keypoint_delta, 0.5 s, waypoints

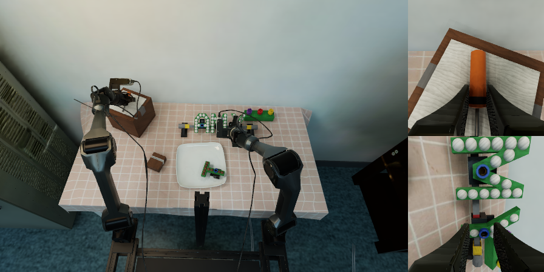R 158 919 637, 1 71 71, 1 -71 71, 28. L -364 846 748, 5 79 61, 100 -3 -5, 20. Camera 1019, 2 84 54, 100 -2 0

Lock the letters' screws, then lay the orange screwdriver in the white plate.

R499499501503499502504506496 L501500504480500501519499499
